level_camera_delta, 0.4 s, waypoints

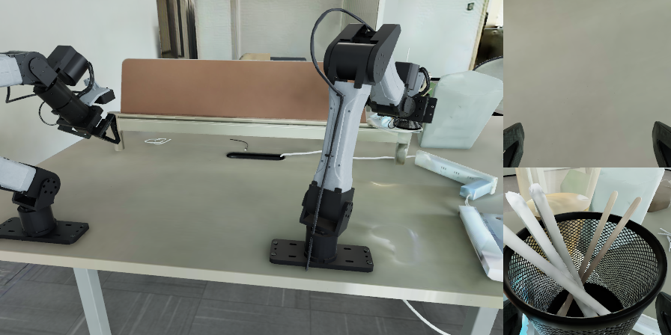R 457 253 1005, 55 26 79, 82 0 -57, 98. L -386 286 860, 26 79 55, 90 0 -43, 98. Camera 454, 0 40 92, 100 0 0

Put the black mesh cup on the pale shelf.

R464455448500501501501 L500499500500500501501
